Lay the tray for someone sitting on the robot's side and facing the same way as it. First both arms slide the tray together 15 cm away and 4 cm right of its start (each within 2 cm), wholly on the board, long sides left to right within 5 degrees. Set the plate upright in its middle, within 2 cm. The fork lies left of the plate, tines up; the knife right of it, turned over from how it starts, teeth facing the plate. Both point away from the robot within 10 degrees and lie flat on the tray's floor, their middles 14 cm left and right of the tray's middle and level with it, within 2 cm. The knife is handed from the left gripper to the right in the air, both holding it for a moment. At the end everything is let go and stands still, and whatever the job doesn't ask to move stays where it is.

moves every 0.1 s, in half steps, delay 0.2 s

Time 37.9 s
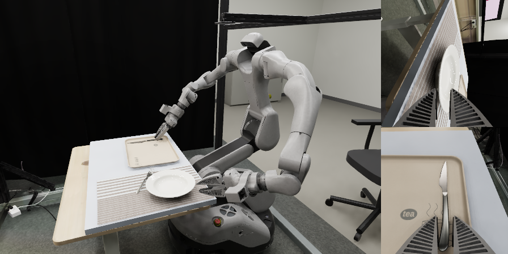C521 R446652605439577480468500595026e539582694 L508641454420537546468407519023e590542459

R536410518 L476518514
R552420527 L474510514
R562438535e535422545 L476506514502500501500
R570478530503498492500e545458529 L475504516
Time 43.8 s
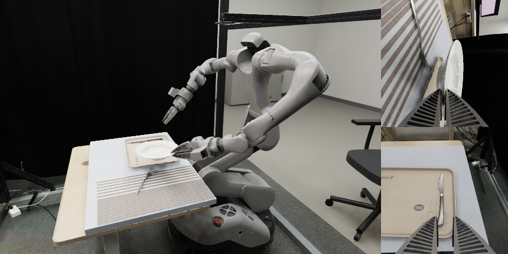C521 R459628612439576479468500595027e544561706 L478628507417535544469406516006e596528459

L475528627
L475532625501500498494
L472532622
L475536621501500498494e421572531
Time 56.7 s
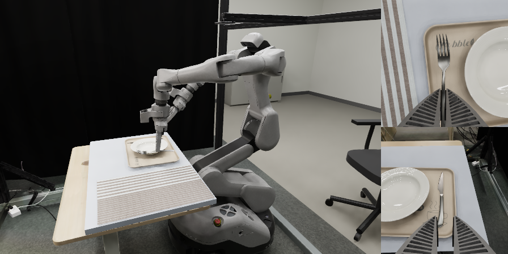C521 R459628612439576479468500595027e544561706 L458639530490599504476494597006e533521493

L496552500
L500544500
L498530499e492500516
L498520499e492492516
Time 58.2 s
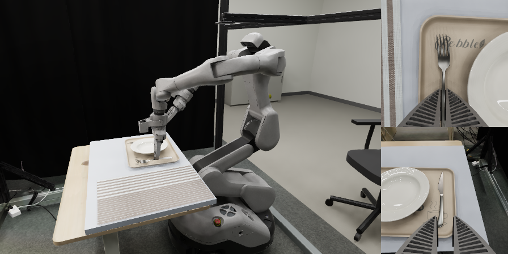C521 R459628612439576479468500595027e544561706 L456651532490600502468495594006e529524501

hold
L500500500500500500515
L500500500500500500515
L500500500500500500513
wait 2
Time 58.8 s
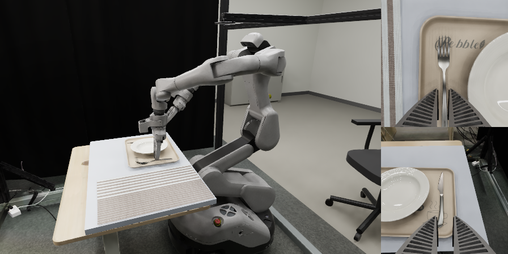C521 R459628612439576479468500595027e544561706 L456651532490599502467495594018e529524501

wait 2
L500480500
L502462501
L513438494500500504500
L523424489499500508500
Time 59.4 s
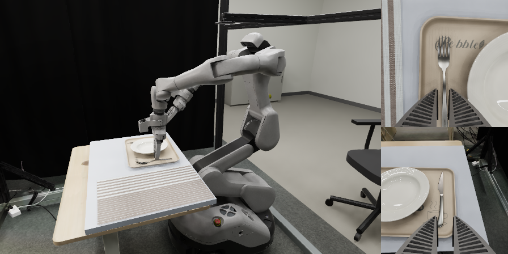C521 R459628612439576479468500595027e544561706 L456649532490600502468495594019e529522499

L544424480496498511500
L556430476494498515500e570422430
L560438471494498517500e574424438
L549434476495498519500
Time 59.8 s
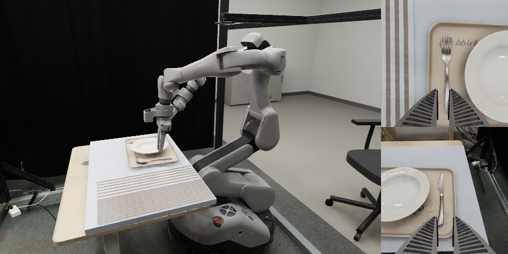C521 R459628612439576479468500595027e544561706 L463637530485599500468495595019e537513490

L537450481497500514500
L531466484499498508500e542456484
L515484488e520466499
L498484499
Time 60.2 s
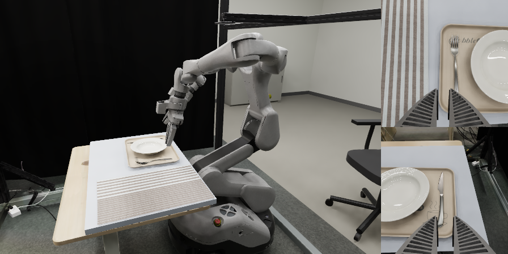C521 R459628612439576479468500595027e544561706 L473628526476597497468495595019e549503480

L499494502
hold
hold
hold
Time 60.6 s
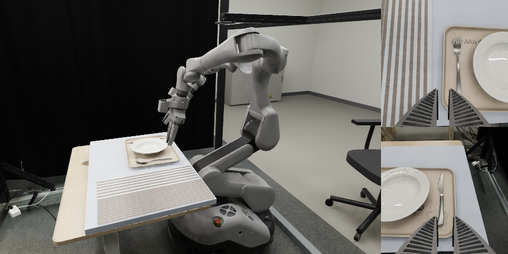C521 R459628612439576479468500595027e544561706 L474626525474596497468495594019e551500480

hold
hold
hold
hold
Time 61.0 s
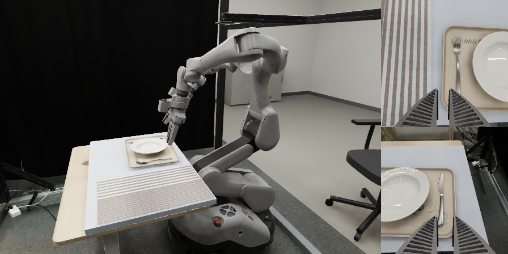C521 R459628612439576479468500595027e544561706 L474626525474596497467494594019e551499480

hold
hold
hold
hold
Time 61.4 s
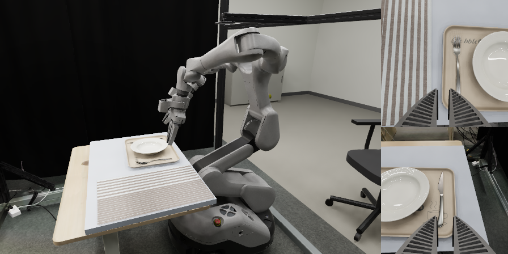C521 R459628612439576479468500595027e544561706 L474626525474596497467494594019e551499480

hold
hold
hold
hold
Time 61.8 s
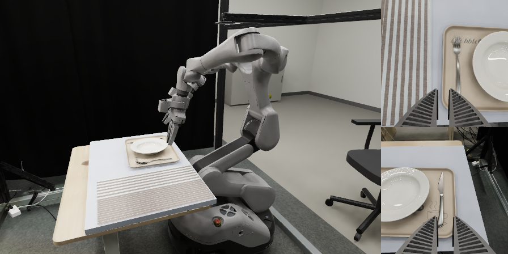C521 R459628612439576479468500595027e544561706 L474626525474597497467494594019e551499480

done
